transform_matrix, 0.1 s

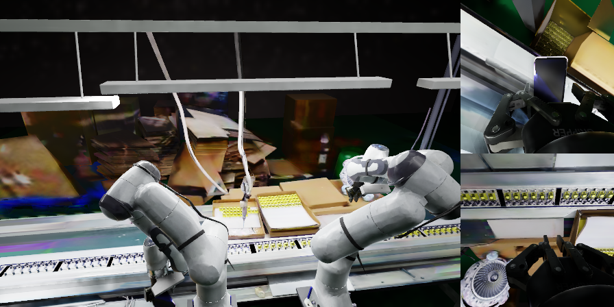R 380 -529 364, 26 0 -97, 0 100 0, 24. L 183 450 39, -1 -3 -100, -52 85 -2, 88. Camera -672 244 1124, 91 -11 -40, -12 -99 0
right matrix: -0.967 -0.003 0.256 0.380 -0.002 1.000 0.004 -0.529 -0.256 0.004 -0.967 0.364; gripper: 0.024
left matrix: -0.854 -0.520 -0.008 0.183 -0.519 0.854 -0.032 0.450 0.023 -0.023 -0.999 0.039; gripper: 0.088

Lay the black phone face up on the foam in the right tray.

right matrix: -0.967 -0.004 0.255 0.380 -0.003 1.000 0.004 -0.529 -0.255 0.003 -0.967 0.364
left matrix: -0.850 -0.527 -0.022 0.186 -0.526 0.850 -0.017 0.456 0.028 -0.003 -1.000 0.021
